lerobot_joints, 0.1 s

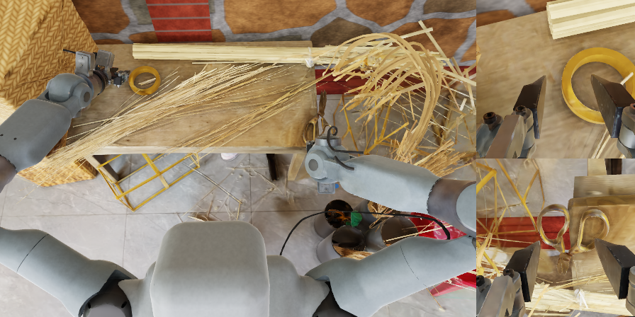R joints -89 -45 46 131 -26 6 -48, 445 -288 495, 52 -17 -84, 9 99 -14, 50. L joints 121 37 -70 -84 -114 25 -4, 699 323 510, 68 -19 -71, -26 -96 0, 39. Camera -8 -36 1572, 35 0 -93, -2 -100 -1
{"right_j1.pos": -89.2, "right_j2.pos": -44.9, "right_j3.pos": 46.5, "right_j4.pos": 130.9, "right_j5.pos": -25.7, "right_j6.pos": 6.2, "right_j7.pos": -48.1, "right_grip.pos": 49, "left_j1.pos": 120.9, "left_j2.pos": 37.1, "left_j3.pos": -70.4, "left_j4.pos": -84.2, "left_j5.pos": -114.4, "left_j6.pos": 24.6, "left_j7.pos": -3.8, "left_grip.pos": 39}

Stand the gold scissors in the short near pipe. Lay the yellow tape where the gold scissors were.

{"right_j1.pos": -89.7, "right_j2.pos": -44.3, "right_j3.pos": 46.0, "right_j4.pos": 129.6, "right_j5.pos": -25.8, "right_j6.pos": 4.2, "right_j7.pos": -46.3, "right_grip.pos": 50, "left_j1.pos": 120.9, "left_j2.pos": 37.1, "left_j3.pos": -70.4, "left_j4.pos": -84.2, "left_j5.pos": -114.4, "left_j6.pos": 24.6, "left_j7.pos": -3.8, "left_grip.pos": 39}
